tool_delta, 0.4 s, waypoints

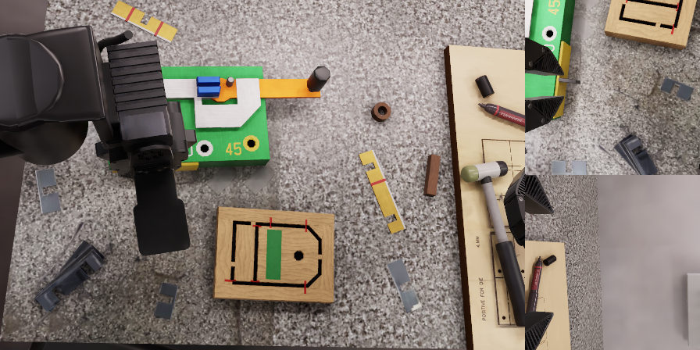R 484 679 195, 7 30 95, 100 2 -8, 103. L 0 789 201, 3 100 3, -98 4 -19, 25. Camera 866, 17 96 24, 98 -18 0

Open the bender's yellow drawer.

L508493511497502511499
